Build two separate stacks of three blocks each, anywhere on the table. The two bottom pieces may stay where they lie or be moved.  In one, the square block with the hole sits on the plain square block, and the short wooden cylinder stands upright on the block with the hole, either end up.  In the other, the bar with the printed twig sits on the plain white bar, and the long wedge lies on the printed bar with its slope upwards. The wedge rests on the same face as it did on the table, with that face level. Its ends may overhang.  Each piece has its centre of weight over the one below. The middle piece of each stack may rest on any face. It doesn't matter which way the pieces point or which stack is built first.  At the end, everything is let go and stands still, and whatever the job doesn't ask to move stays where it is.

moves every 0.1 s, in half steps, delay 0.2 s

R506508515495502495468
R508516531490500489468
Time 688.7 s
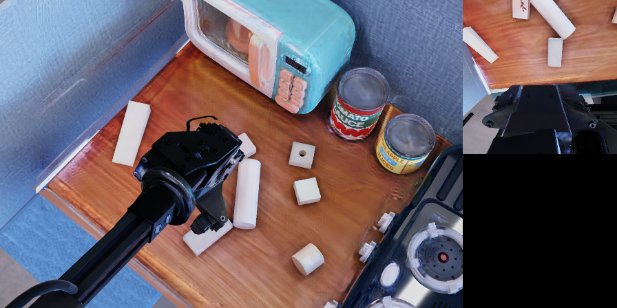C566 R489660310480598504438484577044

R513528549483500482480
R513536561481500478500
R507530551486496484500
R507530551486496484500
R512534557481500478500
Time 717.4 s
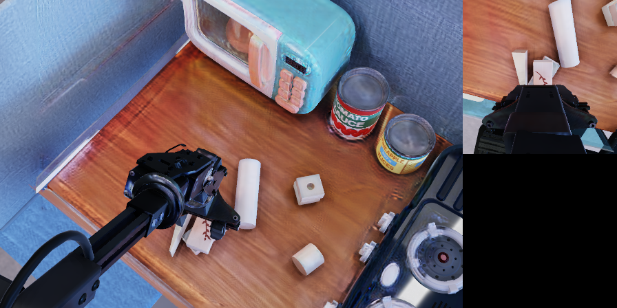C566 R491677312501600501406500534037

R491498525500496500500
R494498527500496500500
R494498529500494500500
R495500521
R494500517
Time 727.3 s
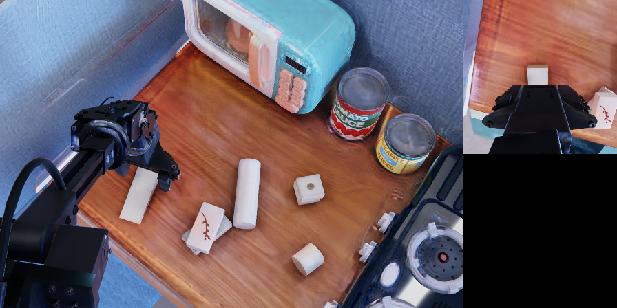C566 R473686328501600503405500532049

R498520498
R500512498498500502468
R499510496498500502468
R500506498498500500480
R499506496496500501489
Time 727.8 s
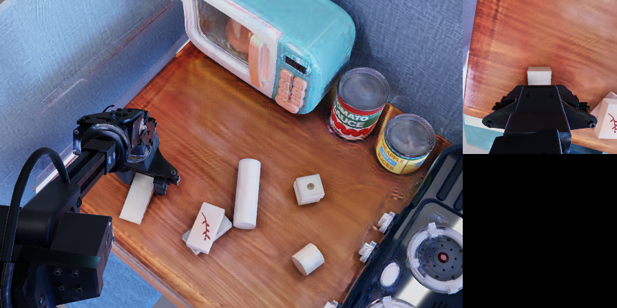C566 R473688328501600502405500532029

R500506498498500502489
R499508496498500502489
R503496504
R503484508
R514462498
R526444486500502500490
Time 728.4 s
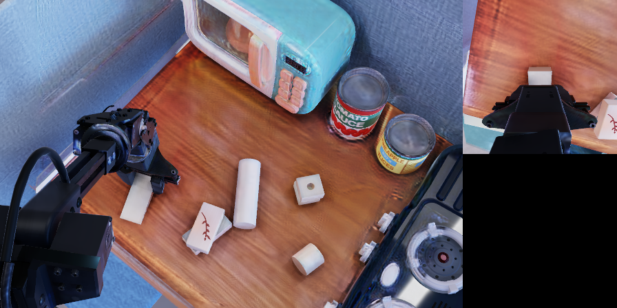C566 R473688327501600500405501531029

R541442474
R552448464504506499490
R543466464502506500490
R547474463502506500490
R551478459
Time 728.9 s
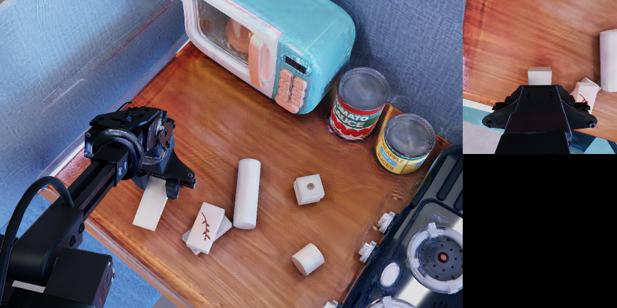C566 R481679321501600500405501532029

R547482461502506500490
R542490468502508500490
R533496473
R529498476
R525498480502504500490
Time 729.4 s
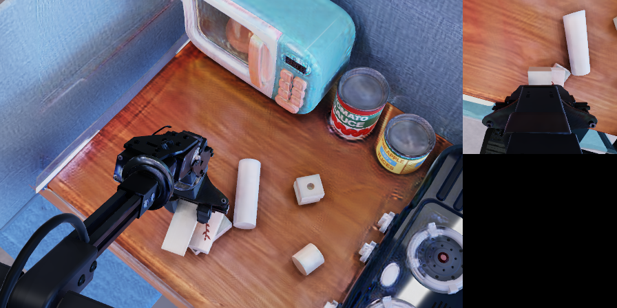C566 R490678313500600499406501534029

R520498485
R511500494
R506504501
R502510502
R502512502
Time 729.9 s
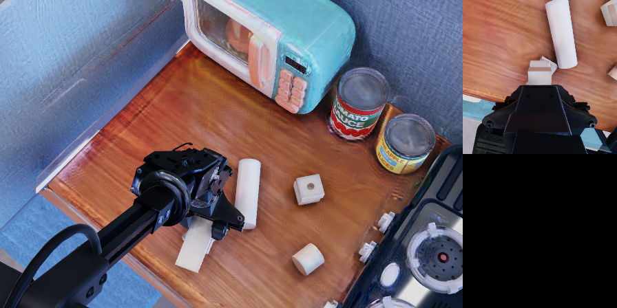C566 R493679310501600500406501535029

R502512500500502500490
R502508500
hold
hold
hold
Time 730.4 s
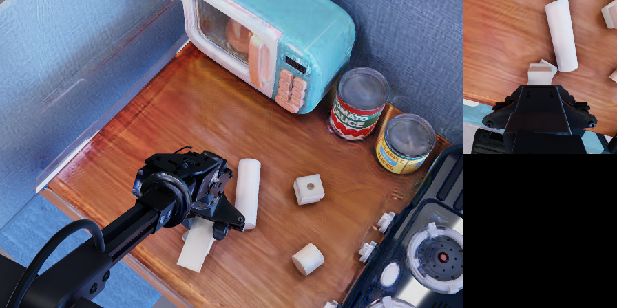C566 R494680310501600500406501535029

hold
R502506502
R502510500
R500512498
R500508500
R498506498500502502521
R498506498500502502521
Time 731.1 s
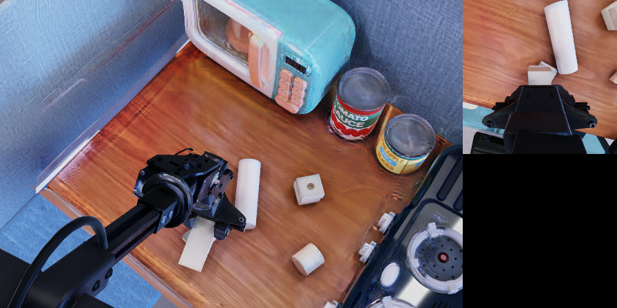C566 R494681311501600501406501535029

R499506496498502500516
hold
hold
hold
hold
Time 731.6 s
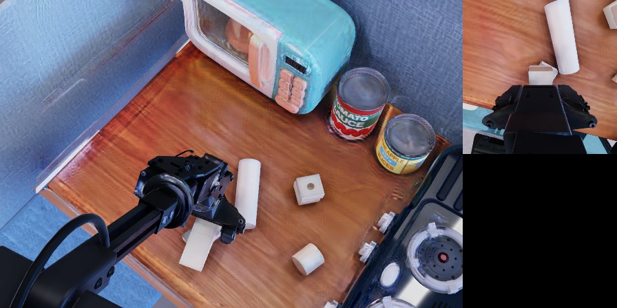C566 R494682310501600501407500536049

R503490506
R506478511
R511454509498504502500
R517434508500510502500
R540440496500518500500
R559450488500524500500
R552468485498520502500
R558482484496524503500
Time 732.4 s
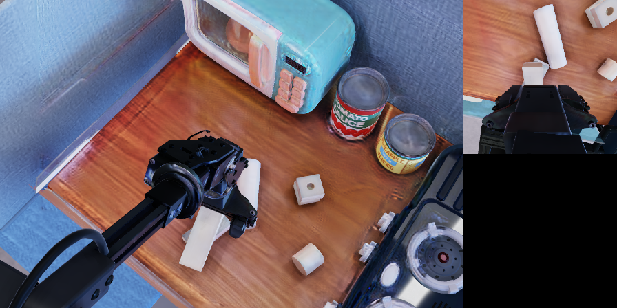C566 R500673309498600496410500544049

R566490481494530503500
R560494481496528503500
R559506477493528505500
R562510479493530507500
R558510482495528505500
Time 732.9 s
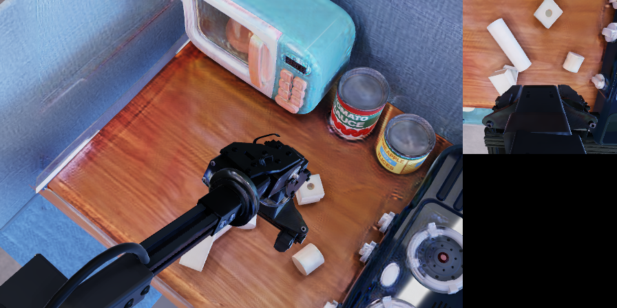C566 R513670305495600494421500561049

R548516483495522505500
R535518487495518505500
R529518490496516503500
R523514491498512502500
R519510493498508502500
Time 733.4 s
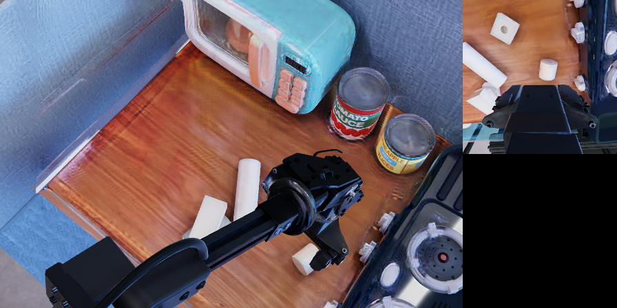C566 R524674301490599491434500575049

R512510498498508502500
R506512499498508500500
R502514500498506500500
R502514502498506502500
R502514502498506502500
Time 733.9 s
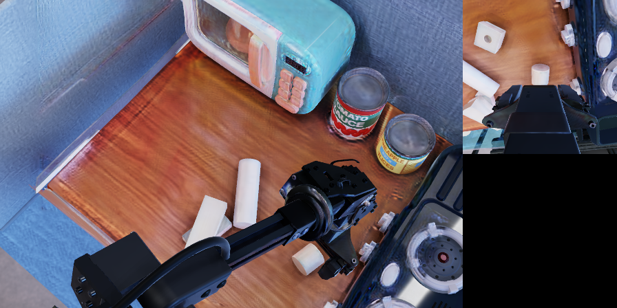C566 R526677300488599490438500578049

R502508502
R505500503
R505498503
R503498504
R503498504
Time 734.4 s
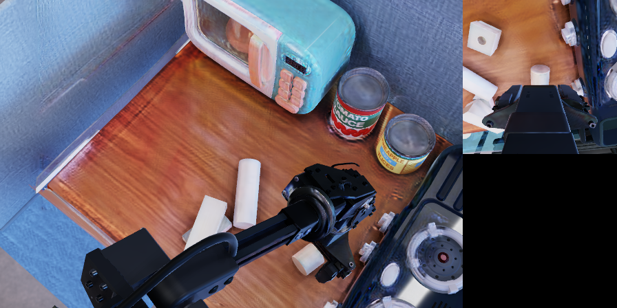C566 R526679300487598489439501579049

R504498501
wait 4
R496512501495500507500
R494522503488500516500
R492534501485500522500
R488538504485498522500
R490532501490498514500
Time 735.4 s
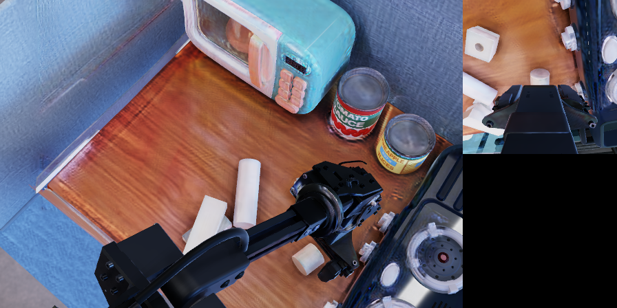C566 R527683301480597485440500580049

R494526501495498507500
R496516501
R496512503
R494506501500498500468
R496502503500498500468
